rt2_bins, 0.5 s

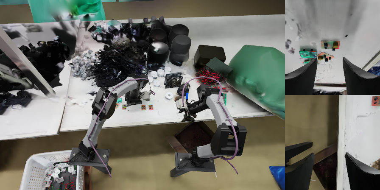R 217 -215 154, -10 69 -71, 99 16 2, 54. L 347 119 55, -3 13 -99, -98 -20 0, 45. Camera -173 14 1003, 53 0 -85, 4 -100 2

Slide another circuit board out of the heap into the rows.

0 128 128 128 128 128 128 96 128 128 125 128 128 129 124
